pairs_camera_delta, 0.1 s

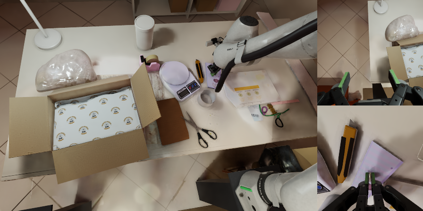R 297 -176 951, -9 39 92, 90 -36 24, 10. L -617 -5 381, -15 -11 98, 98 -12 14, 91. Camera 809, 8 -39 -92

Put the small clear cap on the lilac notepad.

R: position x=+1 y=+0 z=+1 rotation rx=+0.2 ry=+0.6 rz=+0.0 grip=-10 | L: grip=+1
